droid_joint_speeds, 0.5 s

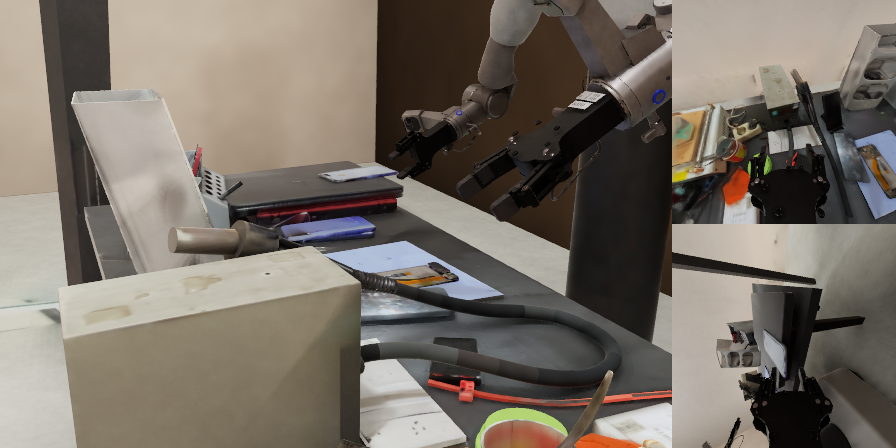R joints -29 38 -4 -20 97 28 75, 92 -532 60, 88 18 -43, -43 -8 -90, 40. L joints 36 14 3 -120 -8 28 1, 365 236 213, 81 -10 -57, -14 -99 -2, 70. Camera 709 778 384, -33 -90 -30, -94 34 0

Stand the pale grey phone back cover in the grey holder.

[0.15, -0.03, -0.07, 0.22, -0.06, -0.01, 0.13, 0.42, 0.00, 0.00, 0.00, 0.00, 0.00, 0.00, 0.00, 0.00]
